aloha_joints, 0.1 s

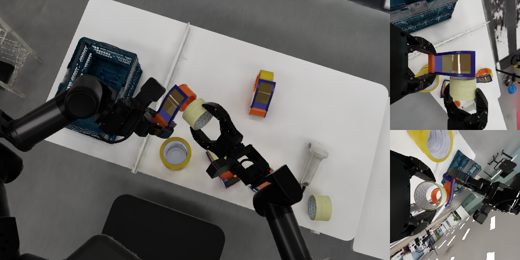R joints -20 -41 44 -93 11 -20 15, 482 -22 231, 50 84 -22, 65 -19 74, 85. L joints -45 40 -48 -102 110 68 47, 429 74 184, 24 -37 -90, -50 -84 21, 60. Camera 235 -78 1293, 18 4 -98, 30 -96 1
[-0.790, 0.703, -0.842, -1.774, 1.925, 1.191, 0.826, 0.60, -0.342, -0.723, 0.766, -1.618, 0.191, -0.350, 0.267, 0.85]

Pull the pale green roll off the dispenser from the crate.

[-0.790, 0.702, -0.842, -1.778, 1.931, 1.190, 0.832, 0.19, -0.333, -0.735, 0.759, -1.631, 0.187, -0.352, 0.264, 0.44]
